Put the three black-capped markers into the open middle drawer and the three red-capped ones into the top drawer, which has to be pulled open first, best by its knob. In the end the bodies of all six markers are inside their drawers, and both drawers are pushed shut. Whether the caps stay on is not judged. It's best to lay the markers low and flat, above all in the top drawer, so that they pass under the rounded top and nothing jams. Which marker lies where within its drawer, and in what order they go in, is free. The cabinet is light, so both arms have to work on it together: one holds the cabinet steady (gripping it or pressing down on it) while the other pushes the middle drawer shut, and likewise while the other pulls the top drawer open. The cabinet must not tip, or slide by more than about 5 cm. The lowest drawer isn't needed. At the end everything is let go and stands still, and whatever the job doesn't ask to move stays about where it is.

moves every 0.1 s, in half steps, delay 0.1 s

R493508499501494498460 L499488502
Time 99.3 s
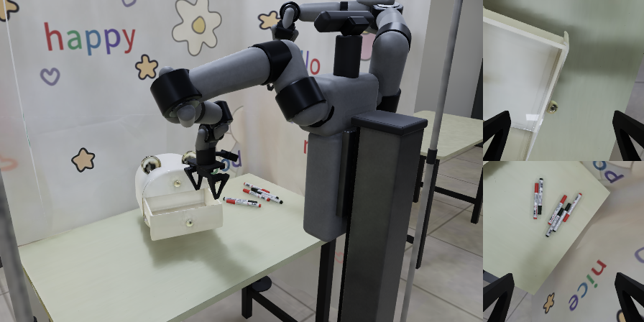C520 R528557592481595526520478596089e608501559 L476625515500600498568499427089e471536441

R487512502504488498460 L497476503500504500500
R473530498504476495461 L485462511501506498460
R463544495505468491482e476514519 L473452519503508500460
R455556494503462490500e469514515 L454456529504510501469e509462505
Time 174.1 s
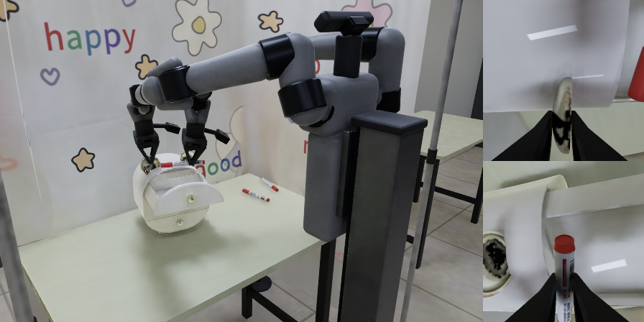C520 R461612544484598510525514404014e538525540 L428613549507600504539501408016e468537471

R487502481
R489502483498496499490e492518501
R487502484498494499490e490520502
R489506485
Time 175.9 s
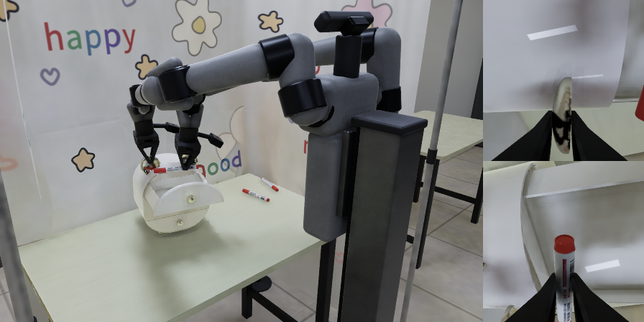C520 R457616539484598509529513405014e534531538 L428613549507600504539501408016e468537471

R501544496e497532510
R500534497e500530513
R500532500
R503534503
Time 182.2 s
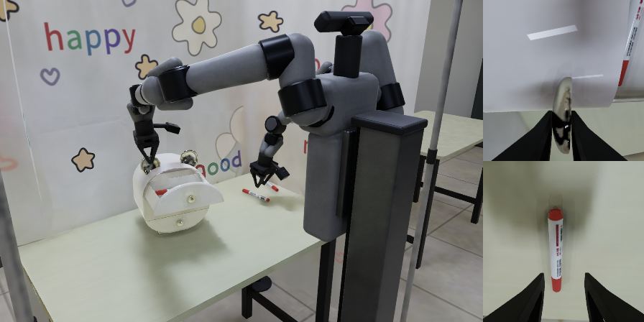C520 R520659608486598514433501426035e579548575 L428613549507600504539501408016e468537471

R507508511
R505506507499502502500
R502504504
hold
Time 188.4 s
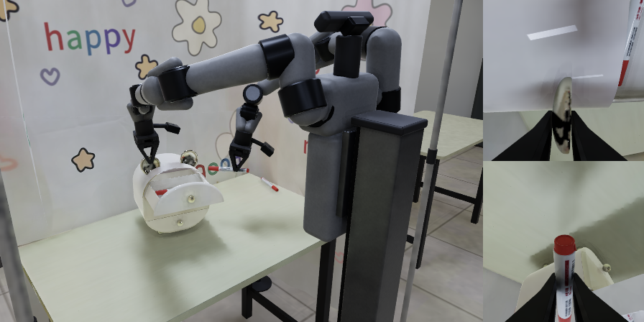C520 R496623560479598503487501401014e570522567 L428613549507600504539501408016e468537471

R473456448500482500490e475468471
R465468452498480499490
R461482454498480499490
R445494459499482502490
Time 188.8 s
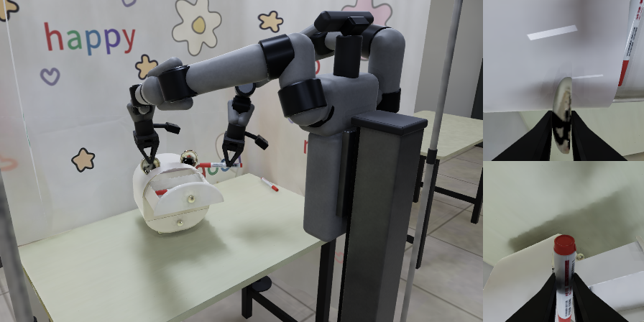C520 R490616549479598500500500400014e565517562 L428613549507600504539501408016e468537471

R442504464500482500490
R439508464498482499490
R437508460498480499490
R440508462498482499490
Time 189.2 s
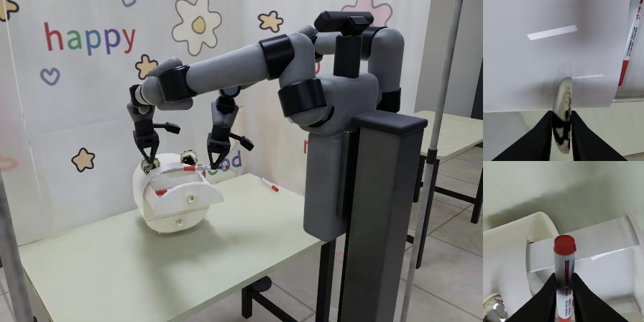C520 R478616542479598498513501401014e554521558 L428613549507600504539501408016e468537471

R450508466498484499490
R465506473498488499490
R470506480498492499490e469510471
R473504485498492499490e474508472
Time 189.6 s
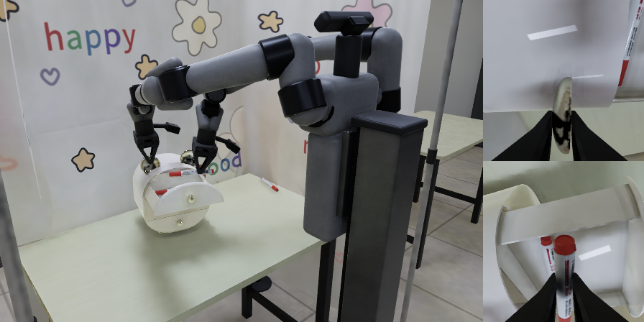C520 R468617536479598495523500403014e546526552 L428613549507600504539501408016e468537471

R479504488501492498490
R485506490
R490506494498496499490
R493504496
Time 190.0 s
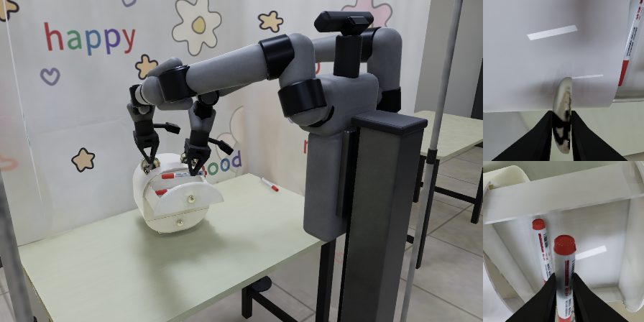C520 R464617533479598494527500404014e541528548 L428613549507600504539501408016e468537471

R491502498501498498490
R488500495501496498490
R488500492
R491500495e495518503
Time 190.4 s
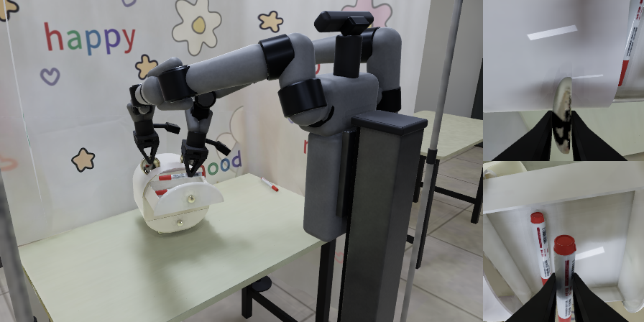C520 R462618533480598494530501405014e540529546 L428613549507600504539501408016e468537471

Re499514507
R502504504
R505504507
R505504507
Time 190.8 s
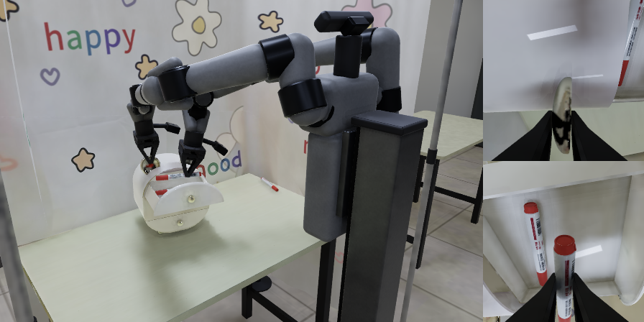C520 R460617531479598493530499405014e539531546 L428613549507600504539501408016e468537471

R505504507
R503504505
R503502505
hold
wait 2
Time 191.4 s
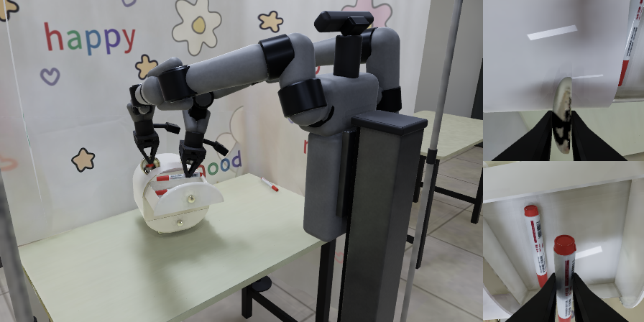C520 R460618531480598493530499405014e539531546 L428613549507600504539501408016e468537471

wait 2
R500514503500498500490
R499528504
R498540499
R496538489
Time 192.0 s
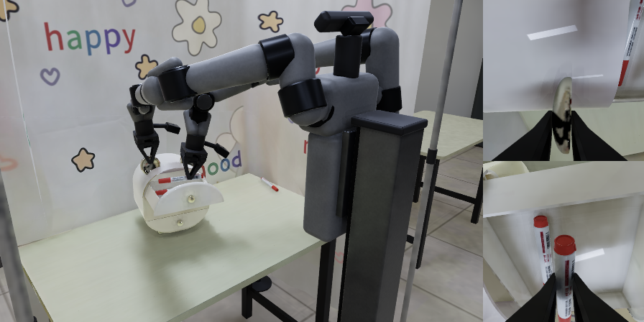C520 R461622534481598495530501405014e539533546 L428613549507600504539501408016e468537471

R494530485
R493524489
R495520490
R496516489
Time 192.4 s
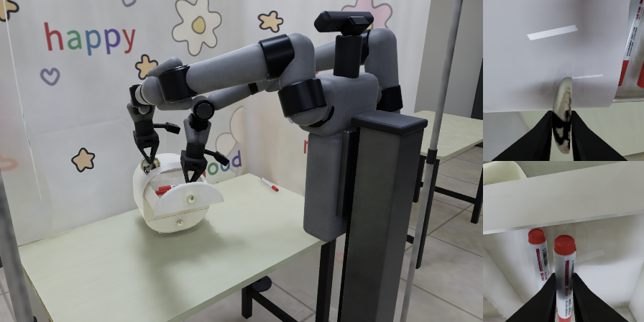C520 R461628534481598495530501405014e538537546 L428613549507600504539501408016e468537471

R495514490e500520506
R496514492e500520506
R496514489
R497512495
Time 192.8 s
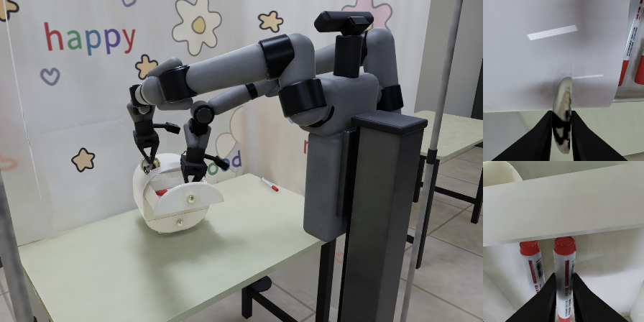C520 R461631533481598494531500405014e537541547 L428613549507600504539501408016e468537471

R497506495499500502514
R495500493499498502511
R495498493499498502509
R495498493
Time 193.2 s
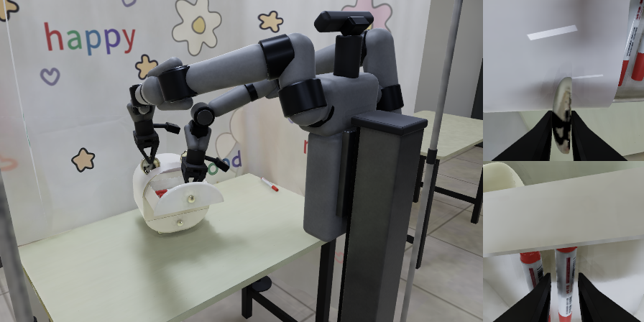C520 R461632534481598494531500405024e537541547 L428613549507600504539501408016e468537471

R495498490
R495498490
R497500495
hold
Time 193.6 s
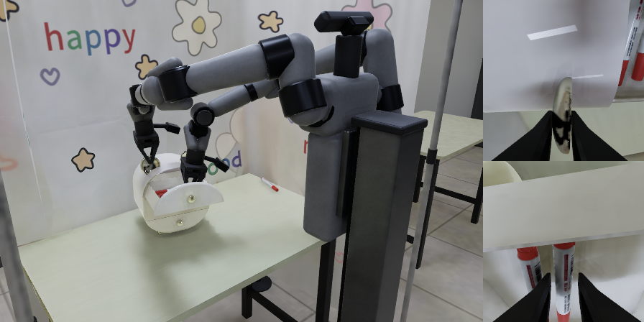C520 R461632533480598494531500405024e537541546 L428613549507600504539501408016e468537471

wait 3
R500486500
R498474499
R502448504500502500500
R505428510499506502500
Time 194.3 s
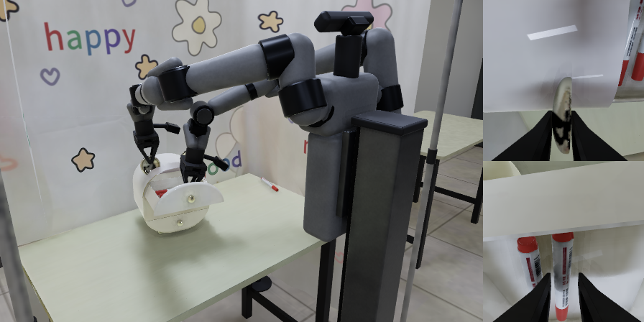C520 R461629532481598493532500405024e538540547 L428613549507600504539501408016e468537471

R514434530500512503512
R525452548503516503512
R536470562503520503506
R540478568503522503500
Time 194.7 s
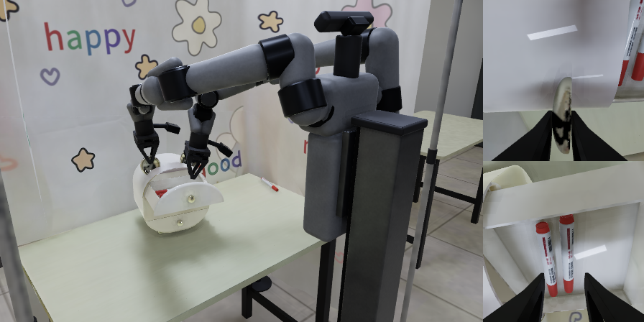C520 R464619536479598494525500403035e543532552 L428613549507600504539501408016e468537471

R538484566503524505500
R540490565503524505500
R544506563503522503500
R541514563503524503500
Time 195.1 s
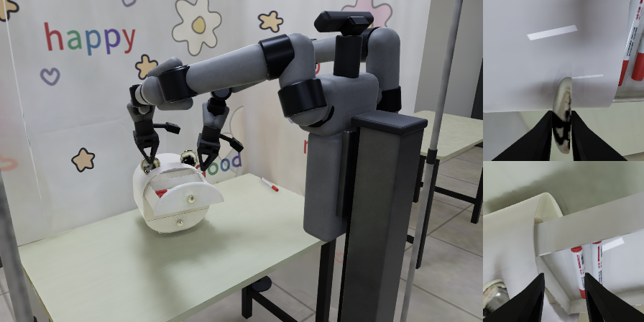C520 R472617548475597499510502401035e553528560 L428613549507600504539501408016e468537471

R542520559503524503500
R542522556500522503500e537492518
R542524556500522503500e535494517
R540522558503522503500
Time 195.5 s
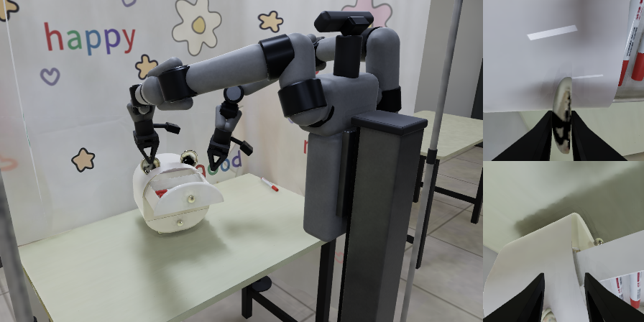C520 R480622559474596505495503400035e560527564 L428613549507600504539501408016e468537471

R537520555502522504500
R543524555500522503500
R547530556500524503500
R543528555500524503500
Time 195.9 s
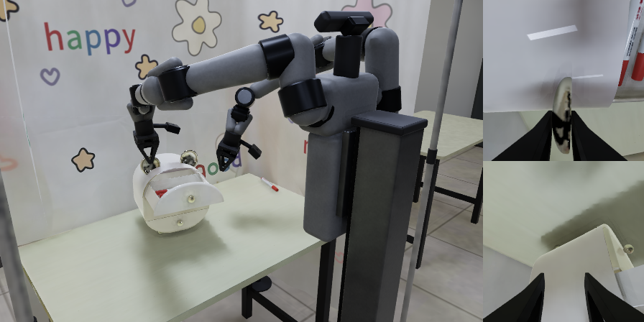C520 R487627571472595510480505402035e567528568 L428613549507600504539501408016e468537471

R543526552500524503500
R544526553500524503500
R544528553502522501500e525504508
R544528553502522501500e523504507
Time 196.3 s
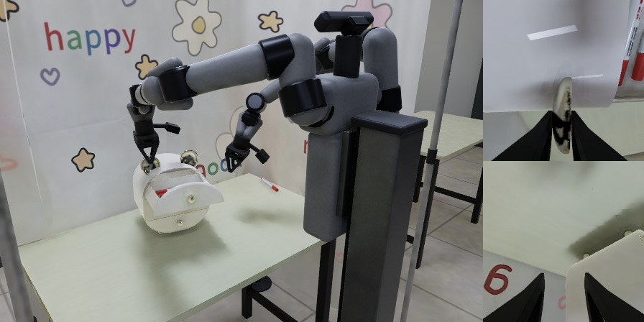C520 R494632581471594516465505406035e573530571 L428613549507600504539501408016e468537471

R542524556500524503500
R541522560502526504500
R546528560502524501500
R547530556500524503500
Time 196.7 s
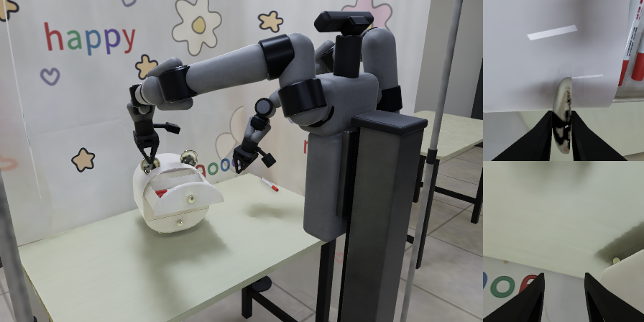C520 R502637591471593521452505412035e578532573 L428613549507600504539501408016e468537471

R544528556500524503500
R547528556500524503500
R547528556500524503500
R547528556500524503500
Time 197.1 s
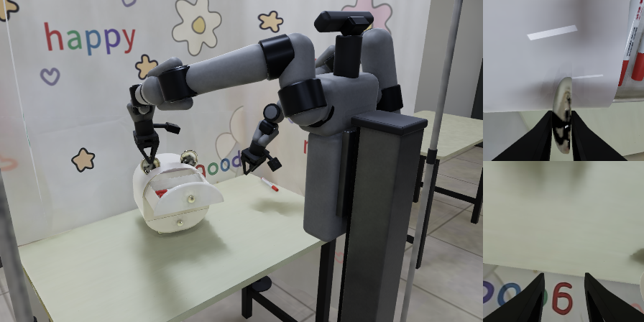C520 R509643602472592526439504421035e582535574 L428613549507600504539501408016e468537471

R547528556502524501500
R544528556500524503500e507514504
R543528555500524503500e506516502
R541526553500524503500
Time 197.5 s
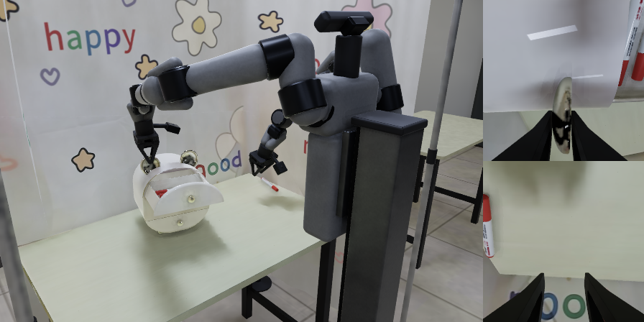C520 R518648614475592532427504432035e585539576 L428613549507600504539501408016e468537471

R539528546499524504500
R538526551500524506500
R542522556502522504500
R534520547499520504500
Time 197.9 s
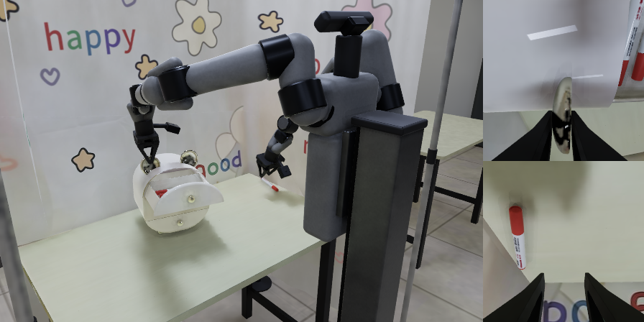C520 R526654624479591536418503443035e586544576 L428613549507600504539501408016e468537471

R524514533499516504500
R519510527500514503500
R516508524500512503500
R515506523500510503500
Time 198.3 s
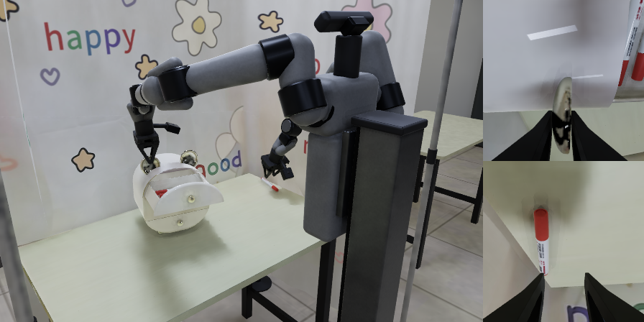C520 R531658630481590538413502451035e586547577 L428613549507600504539501408016e468537471

R510506516499508504500
R507504514499508504500
R505502512500508503500
R504502511499506502500
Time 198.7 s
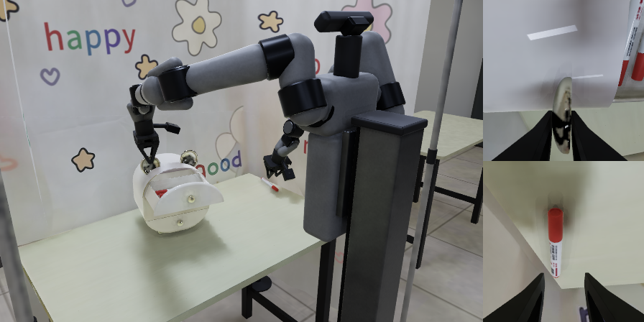C520 R534659633481590539411502454035e586549577 L428613549507600504539501408016e468537471

R507502514499506502500
R507502514499508502500
R499502504
hold
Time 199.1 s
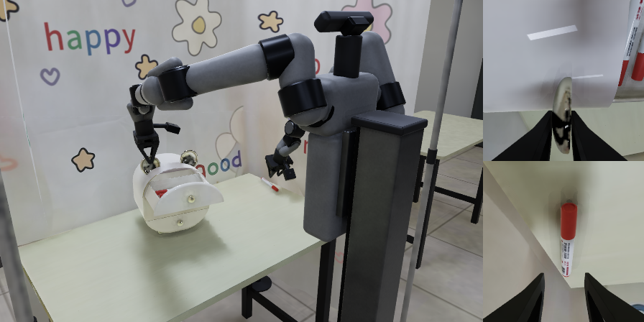C520 R536660636483590541409502458035e586550577 L428613549507600504539501408016e468537471

R497500497
R496498499
R497498500
hold
hold
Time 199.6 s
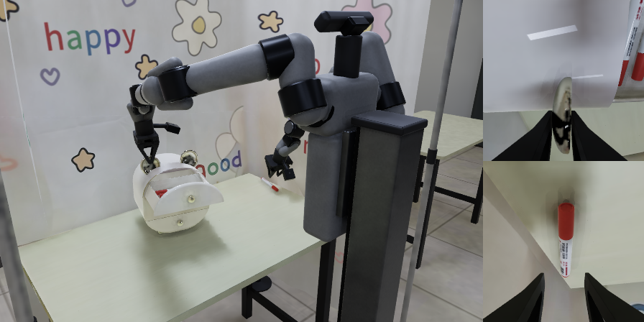C520 R535660636482590540409501459035e586551577 L428613549507600504539501408016e468537471

hold
R497506503
R496514505
R493528505
R492536501
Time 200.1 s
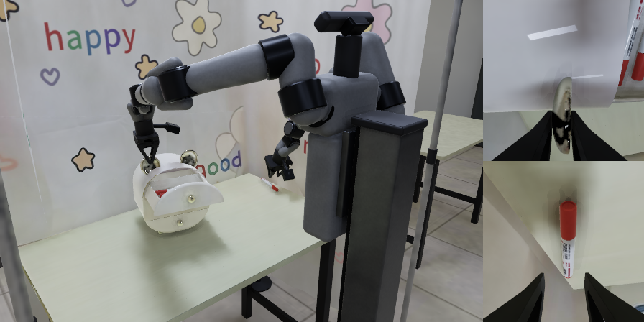C520 R535662638483590540408500460035e585553576 L428613549507600504539501408016e468537471

R493534499
R495528496
R496522499
R496518499
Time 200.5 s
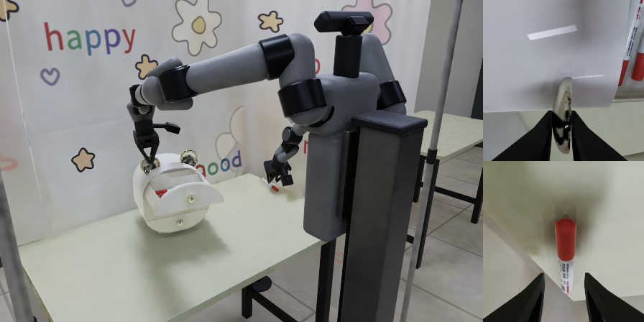C520 R535668638483590540408500460035e581558575 L428613549507600504539501408016e468537471

R497516497502496501500
R497516497
R499510502
R497508500
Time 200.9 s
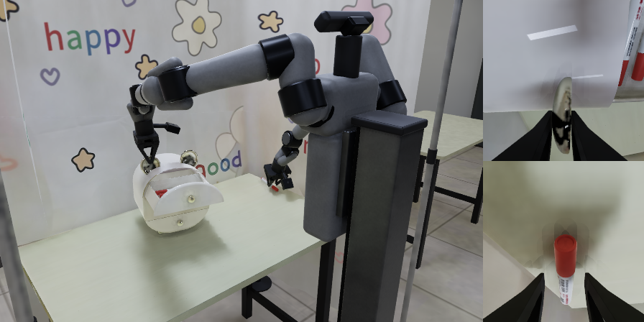C520 R535671638482590539409500460035e580561575 L428613549507600504539501408016e468537471

R494510500
R496506502501498498473
R498504499501498498473
R497498500500498500486
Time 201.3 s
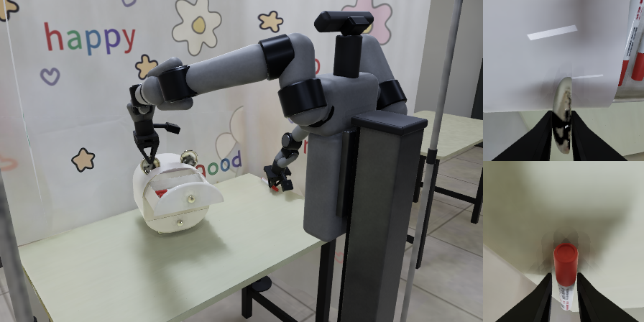C520 R534672638482590540409500460018e578563574 L428613549507600504539501408016e468537471

R497498500502498501494
R499498502503498500494
R500498503501498498494
hold
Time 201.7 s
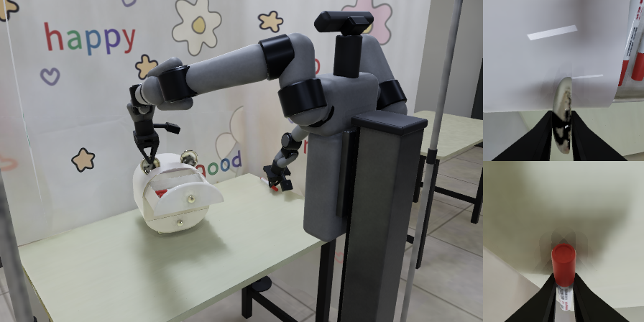C520 R534672638482590540409500459014e578563574 L428613549507600504539501408016e468537471

hold
hold
hold
R500490500
R500478500
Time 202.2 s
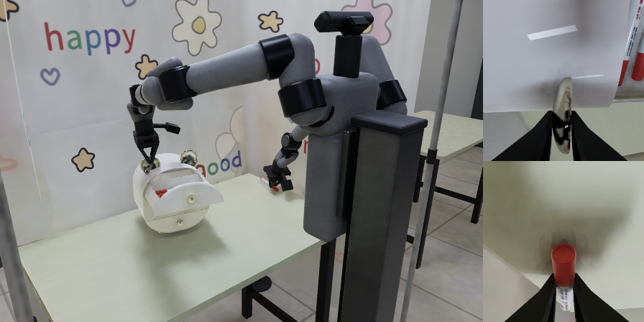C520 R534672637482590540409500459014e579562574 L428613549507600504539501408016e468537471

R495458493500498500490
R498442493502498501490
R490444481502490501490
R483452467500486500490
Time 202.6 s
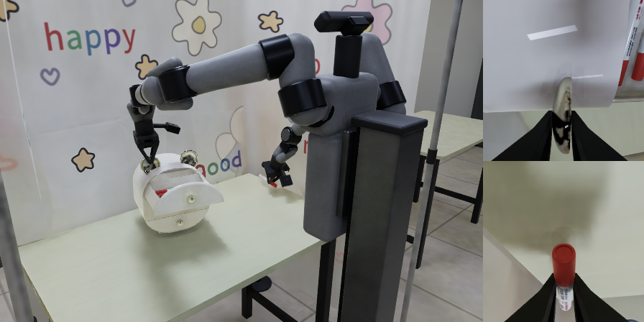C520 R531665634480590538411499454014e583555576 L428613549507600504539501408016e468537471

R478460452499484502490
R473462448499482502490
R475462452499482502490
R476460454500482500490
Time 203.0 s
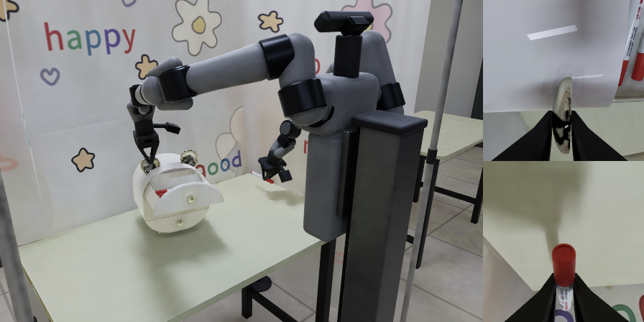C520 R526658623474591534418498443014e586547576 L428613549507600504539501408016e468537471

R476460451500482500490
R476462451500482500490
R475464452500480500490
R476464451500480500490e492462491
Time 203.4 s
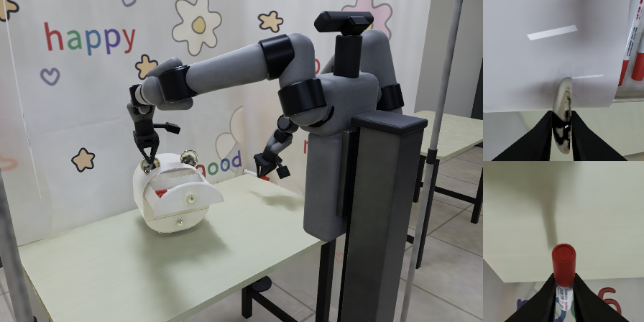C520 R519650612469591529427496432014e587540576 L428613549507600504539501408016e468537471

R474464447497480500490e491460489
R468462444499480502490
R459460437497480503490
R466464438497478500490
